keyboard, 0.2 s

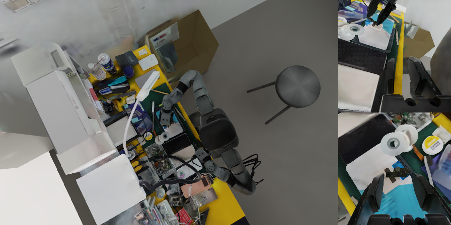R -21 1363 165, -8 78 -62, -99 3 16, 45. L 153 1320 55, -42 40 82, 79 -29 54, 22. Camera 1422, 0 99 17, 100 0 0

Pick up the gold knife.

R> a1 x1 L> x1
